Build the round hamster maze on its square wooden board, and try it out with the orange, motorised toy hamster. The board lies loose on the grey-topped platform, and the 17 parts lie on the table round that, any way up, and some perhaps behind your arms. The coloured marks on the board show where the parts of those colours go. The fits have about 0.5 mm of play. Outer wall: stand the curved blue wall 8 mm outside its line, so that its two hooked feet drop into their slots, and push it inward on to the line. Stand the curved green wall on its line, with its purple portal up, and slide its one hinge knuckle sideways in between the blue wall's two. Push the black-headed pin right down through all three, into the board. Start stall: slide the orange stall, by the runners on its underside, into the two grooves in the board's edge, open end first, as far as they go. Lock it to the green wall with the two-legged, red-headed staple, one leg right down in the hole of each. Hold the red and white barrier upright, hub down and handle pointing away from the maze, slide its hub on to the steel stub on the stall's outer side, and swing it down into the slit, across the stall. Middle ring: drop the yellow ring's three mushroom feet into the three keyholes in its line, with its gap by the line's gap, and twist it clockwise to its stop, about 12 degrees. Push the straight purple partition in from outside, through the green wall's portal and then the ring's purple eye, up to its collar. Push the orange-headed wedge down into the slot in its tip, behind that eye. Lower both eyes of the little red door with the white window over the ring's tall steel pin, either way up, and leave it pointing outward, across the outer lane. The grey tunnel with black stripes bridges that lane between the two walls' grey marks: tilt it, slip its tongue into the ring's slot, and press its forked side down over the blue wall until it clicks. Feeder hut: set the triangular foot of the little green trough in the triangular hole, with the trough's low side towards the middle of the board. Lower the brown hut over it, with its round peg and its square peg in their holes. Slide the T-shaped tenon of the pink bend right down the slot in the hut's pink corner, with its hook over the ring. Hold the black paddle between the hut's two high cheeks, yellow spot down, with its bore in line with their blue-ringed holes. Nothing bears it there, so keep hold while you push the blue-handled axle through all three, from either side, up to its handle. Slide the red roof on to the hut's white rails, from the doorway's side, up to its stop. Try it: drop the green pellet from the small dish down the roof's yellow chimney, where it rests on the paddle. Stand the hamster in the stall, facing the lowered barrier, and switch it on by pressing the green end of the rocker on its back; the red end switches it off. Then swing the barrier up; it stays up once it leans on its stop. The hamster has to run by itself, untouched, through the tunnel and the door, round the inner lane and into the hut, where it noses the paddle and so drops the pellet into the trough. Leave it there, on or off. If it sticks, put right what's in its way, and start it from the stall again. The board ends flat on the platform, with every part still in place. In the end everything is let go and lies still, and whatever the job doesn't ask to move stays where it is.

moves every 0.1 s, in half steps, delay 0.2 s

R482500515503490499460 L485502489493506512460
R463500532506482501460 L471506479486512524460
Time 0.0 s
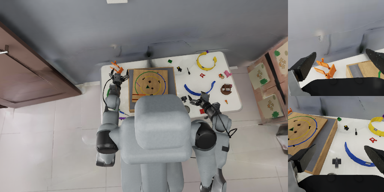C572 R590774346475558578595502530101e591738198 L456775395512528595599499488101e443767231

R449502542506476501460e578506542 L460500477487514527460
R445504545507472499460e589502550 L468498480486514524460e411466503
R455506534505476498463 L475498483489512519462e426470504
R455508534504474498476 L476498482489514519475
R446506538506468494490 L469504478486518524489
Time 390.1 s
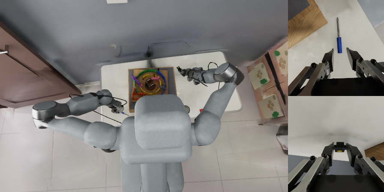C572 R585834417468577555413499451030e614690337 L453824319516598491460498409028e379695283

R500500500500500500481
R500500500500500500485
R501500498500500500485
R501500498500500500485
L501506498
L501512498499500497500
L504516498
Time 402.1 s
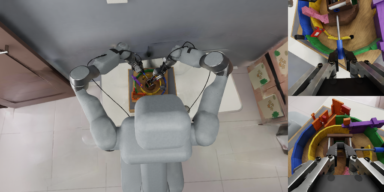C572 R512790368440571462447500585016e597679346 L500796393540592496419533451012e416696331

R502508501e511516497
hold
R502504501
R503506502
R502504501
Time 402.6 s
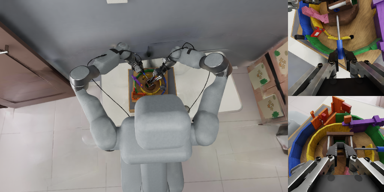C572 R511792368440571462447500585016e598682346 L500796393540592496419533451012e416696331

hold
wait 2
L503500495498500499508
L506500490498498499500
L507500488
L509500489
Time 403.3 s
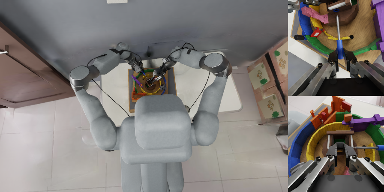C572 R512793368441571462447500585016e598682346 L500796393540592495419532451012e416696331

L506500494
L505500496
L504500498
L505500496
L505500496
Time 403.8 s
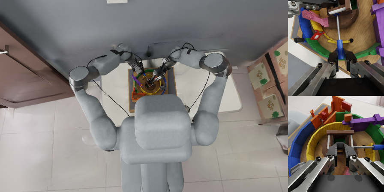C572 R512793368441571462447500585016e598682346 L501796391540592495420532450012e415696331

L505500496
L507500492
L509500489
L506500490
L506500490
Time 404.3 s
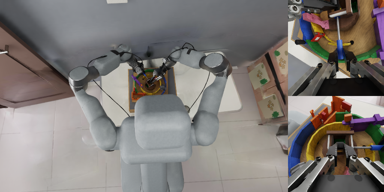C572 R512793368441571462447500585016e598682346 L502796390540591495420533450012e415696330

L508500491
L507500492
L508500491
L509500489
L508500491
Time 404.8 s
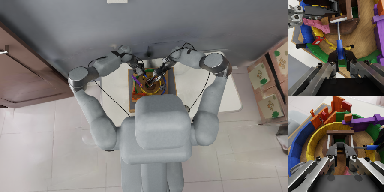C572 R512793368441571462447500585016e598682346 L504796388540591495420533450012e414696330

L506500490
L506500490
L507500492
L507500492
L509500489
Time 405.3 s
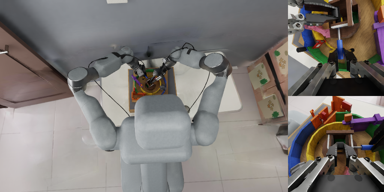C572 R512793368441571462447500585016e598682346 L505796385540591495420533450012e413696329

L506500490
L506502490
L507502488
L508500491
L510500487
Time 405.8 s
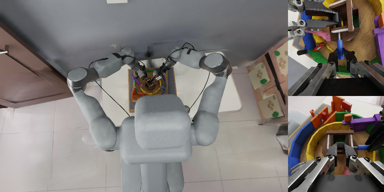C572 R512793368441571462447500585016e598682346 L507796383540591496420533450012e413696329

L512500484
L511500485
L509500489
L508500491
L509500489
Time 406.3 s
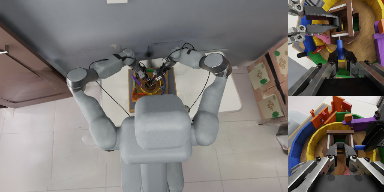C572 R512793368441571462447500585016e598682346 L508796382540592496420532449012e412696329

L509500489
L509500489
L508500491
L507500492
L505500496
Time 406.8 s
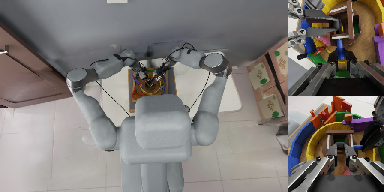C572 R512793368441571462447500585016e598682346 L508796381540592496420533450012e412696329

L505500496
L505500496
L504500498
L504500498
L504500498
L504500498
L504500498
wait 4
R500500500500500500514 L500500500500500500514
R500500500500500500505 L500500500500500500509
L500500500500500500505
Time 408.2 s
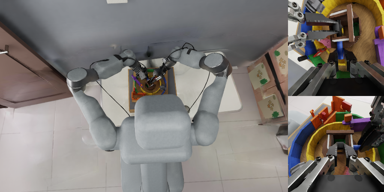C572 R512793368441571462447500585016e598682346 L509796380540591495420533450013e412696329

hold
hold
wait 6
R507494504 L495492502
R514486508 L490482501
R521474516 L482466504
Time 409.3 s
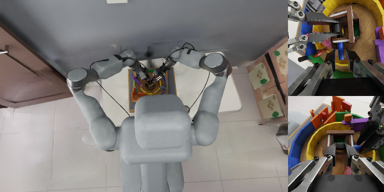C572 R512793368441571462447500585021e598682345 L509796380540591495420533450021e412696329

R525466521 L481456505
R538468514505500496500 L487466507
R547474506507498492500 L495482504
R557486484511494485514e542462475 L497490501
R564496472513492482514e546456471 L496490502
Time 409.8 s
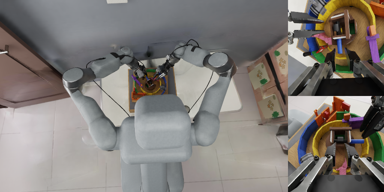C572 R519787371442573464447500585021e602677343 L506790380540591495420533450021e410692327

R550492469512492486510 L496492502
R553496468512492486500 L497492501
R560498463512490486500 L496492500499502502500
R566498461512490486500 L495490502499504502500
R538496473507494492500 L497494505
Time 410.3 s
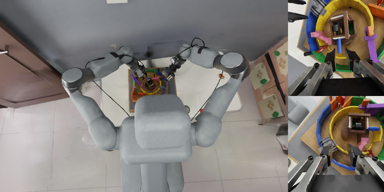C572 R535786366456585470441497581034e611667337 L505788380540591495420532450021e409692327

R538498473507492492500 L497496505499502502500
R555502471511486488500 L494496503499504502500
R561500465512486486500 L494496503501504503500
R559498465511486488500 L491498504501504503500
R561498461510484490500 L492498502499504502500
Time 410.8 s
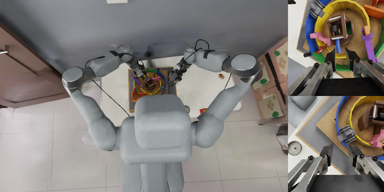C572 R549787360467591476433496574034e618660329 L504787379539592492418531453021e410691327

R562498464509486489500 L489500503498504503500
R560498463508484491500 L489500503500504504500
R562498464509482492500e540496454 L492500502501504503500
R562500464508482493500e544500451 L490502501499504502500
R534498476502490497500 L491502504
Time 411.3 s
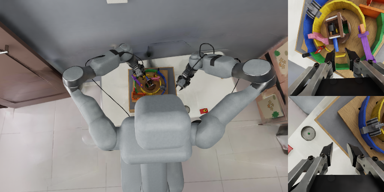C572 R566787352480596482423496563034e626655320 L502787379537592490415529456021e411690328

R537500475502488497500 L493502505501502503500
R555502471506480494500 L493502501500504504500
R560504463506482494500 L490502501500506504500
R559506465505480496500 L489502503
R560510463502480497500 L487502502499504502500
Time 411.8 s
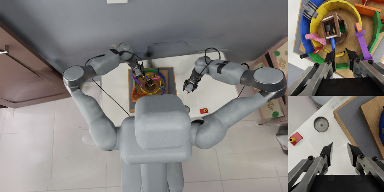C572 R580788346488598485414497551034e634656310 L501787379535593488413527459021e411690329

R562512464502480497500 L487502502498504503500
R536506477501488498500 L491502504
R534510476501488498500 L494502503501502503500
R551518474501480498500 L492504502501504503500
R556524465498480499500 L490506501501504503500
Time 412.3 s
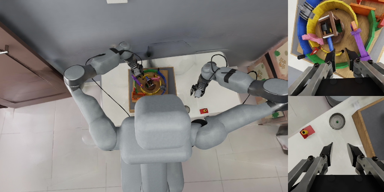C572 R595790339493599486407499536034e642659298 L499788379533594486411525461021e412690329

R553528470498480499500 L492506502501504503500
R551534471498478499500e512514479 L492508502500504504500
R553538470496478500500e506506485 L493510501500504504500
R535522479497488498500 L495506502
R533528482496490500500 L496506502
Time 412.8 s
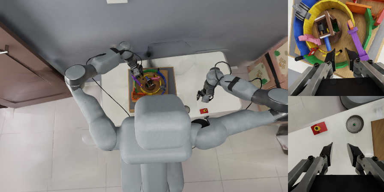C572 R609797332497599485401500516034e647664290 L497789379530594485410523464021e413690330

R540542481495480502500e478472538 L497510501499502502500e503514502
R550548473494478499500 L498510499e503516502
R551546471492480498500 L502508501
R540544470490484501500e477490549 L501506503
R538536478492486498500e474490550 L502506501
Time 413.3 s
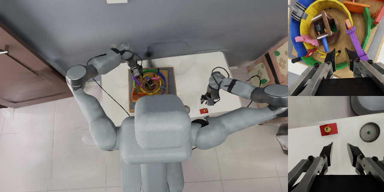C572 R619806328500598482400499499034e645663295 L497790378529594484409522466021e414692330

R533528482495488497500 L502504501
R522522485496492500500
R513520489496494500500e473490544 L501502503
R508518493e461482556 L501504503
R514514492497496498500 L502504501
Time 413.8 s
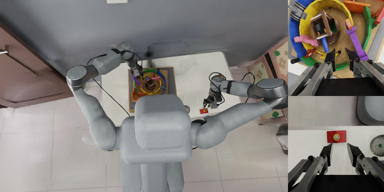C572 R626814323501597477401499488034e641662303 L497791378529594484409522466021e414692330

R511514488496496500500
R508514493e478498531
R505512496e473494535 L502502501
R509510492497496498500
R508510491 L500502500
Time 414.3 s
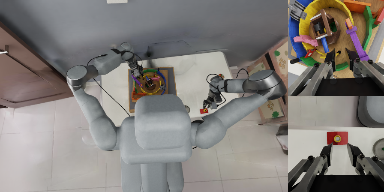C572 R627818322502597476401498485034e635661312 L497792378529594484409522466021e414692330

R504506498
hold
hold
hold
R501512498
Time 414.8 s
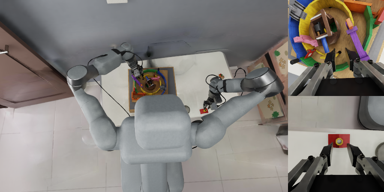C572 R628819321503597474401498484034e633661315 L497792378529594484409522466021e414693330

R502522497499500497500
R501520494
R502516497
R502514497e486504520
R503514495e485504519
R504508493
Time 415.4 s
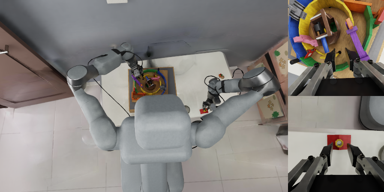C572 R628823321503596474401499484034e633664317 L497792378529594484409522466021e414693330

R504508493
R502510497
R502512497
R502510497
R501506498500500500465
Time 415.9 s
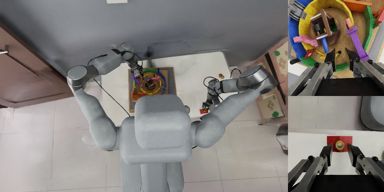C572 R629826320504596474401500484034e631665319 L497792378529594484409522466021e414693330

R500502500500500500465
R500500500500500500477
R500500500500500500483
R500500500500500500483
R500500500500500500483
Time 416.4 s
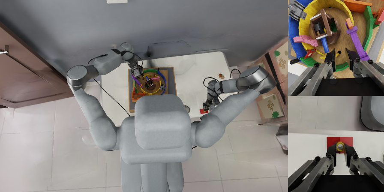C572 R629827319504596474401499484018e631666319 L497792378529594484409522466021e414693330

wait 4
R499482511504500500490 L499498502
R495462520507502499490 L499494502
R490460542512504500490 L499492502500502500495
R485466556513506501490 L499492502500502500495
R487470559516506500490 L499492502500500500495
R485468558516506500490 L500494500500500500495
R480464555513508501490 L500494500500500500495
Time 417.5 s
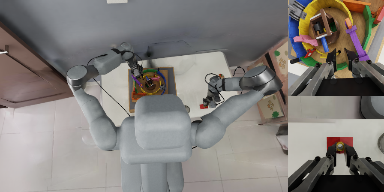C572 R627819329503598482401501487018e632660316 L497792379529594484408522466017e414692330

R479462557513508501490 L500494500500500500495
R487476536509504500490 L500496500500500500495
R487474536509506500490 L503500499500500500495
R483466546513508501490 L503502499500500500495
R479458562516508500490e508482477 L504504498500500500495
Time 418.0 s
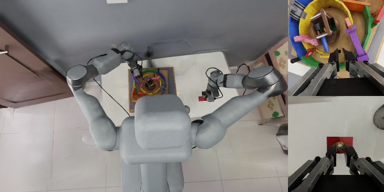C572 R623812342502600493400502493018e632654313 L497791379528595484409522466009e414692330

R485474535509506500490 L504504498
R482472531508506502490 L504504498
R479462537508510502490 L505506496
R475452552512510502490 L505508496
R486468533509506500490 L504506498
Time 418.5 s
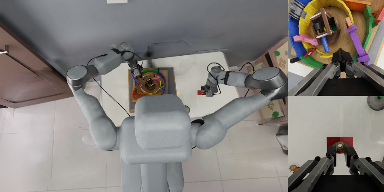C572 R618804352501600503400501501018e633651309 L497792379529595484409522466000e414692330

R483470530507506499490 L504506498
R474462538508510502490 L504510498
R468452553512512502490e498486492 L502512497
R482472531507508499490 L502508497
R475474527506506501490 L502508497
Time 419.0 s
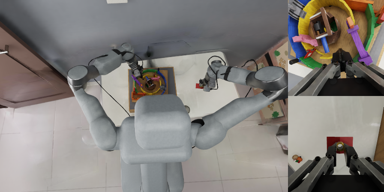C572 R613794363501599511401500510018e631646308 L498793379529595485409522466000e415693331

R467466534506512501490 L504510498
R459456548508514502490 L502512497
R476474530506506501490 L502508497
R474478529506508501490 L502508497e501514498
R461474533505514503490 L504510498e501516498
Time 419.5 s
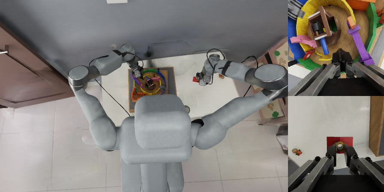C572 R605786372500599517402497520018e628643308 L498795378529595484409522466000e415694331

R448466544505514503490 L506512497
R471480527503508502490 L503506499
R468486523503510502490 L505506498
R454486529502518504490 L505508498
R442480538502516504490 L506512497
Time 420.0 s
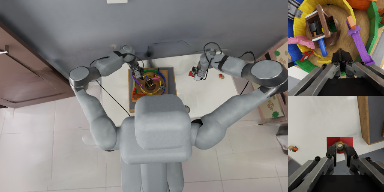C572 R596781380500598521405494530018e624641312 L499798378528595484409522466000e415697331

R441488535500518504490 L505512496
R438494529499518506490 L504512498
R436496528500518504490 L504512498
R434500520497520505490 L504512498
R429502512493520508490 L503510495
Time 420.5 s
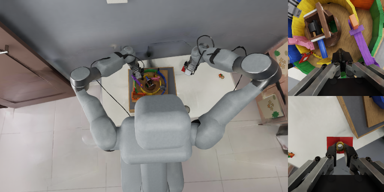C572 R580777388499598521412489546018e616640320 L500800378529595485409522466000e416698331

R434504511493518508490 L502510497
R433504508493518508490 L502510497
R431508500491518508490 L505510496
R435508498490516506490 L505510496
R437512494489516507490 L502510497
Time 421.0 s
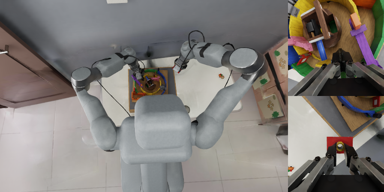C572 R562778390495599516423486563018e607643328 L500802377529595485409522466000e417699331

R432514489488516509490e480528528 L502510497
R433516488486516508490 L502508497
R458510493491508504490 L502506497
R461512487490508506490 L501506498
R449516476485512510490 L501506498
